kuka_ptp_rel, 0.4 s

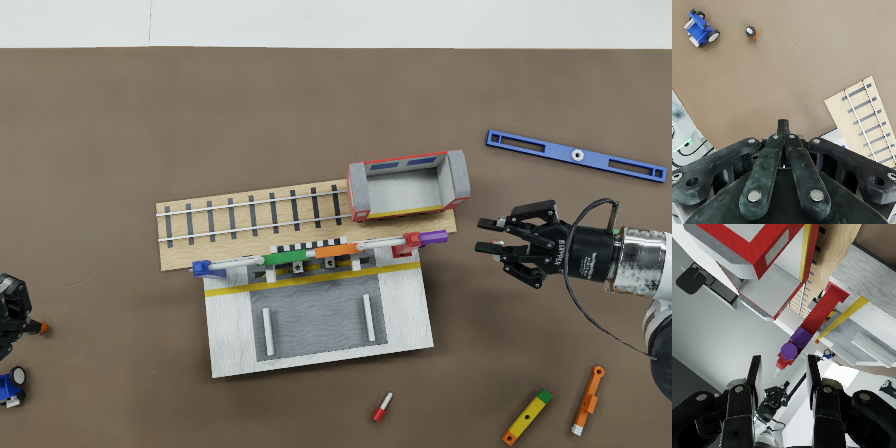R joints 94 -73 -89 -140 -19 155 73, 542 -217 185, 23 89 -40, -79 -7 -61, 36. L joints -22 -27 15 -130 6 104 -75, 416 403 258, 0 0 -100, 93 -38 0, 0. Camera 454 15 873, 15 -1 -99, 0 -100 1

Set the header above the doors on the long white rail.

R: PTP_REL {A1 2.64, A2 8.13, A3 -4.74, A4 14.40, A5 2.39, A6 -13.43, A7 7.01}
R: GRIP(59.9)
